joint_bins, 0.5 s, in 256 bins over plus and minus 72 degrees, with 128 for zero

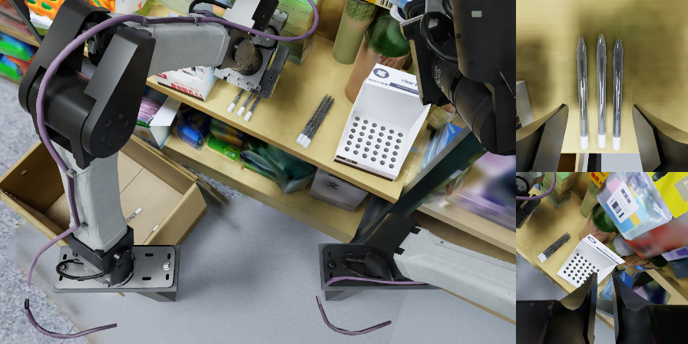R joints 47 45 83 -72 41 1, 177 -204 812, 90 0 -43, 17 -92 36, 15. L joints -33 111 71 -19 -3 -4, 369 -5 479, 46 -24 -86, -47 -88 -1, 68. Camera -116 -5 1154, 39 -2 -92, -1 -100 1

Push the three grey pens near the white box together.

128 128 128 128 128 128 43 128 130 128 128 128 129 200
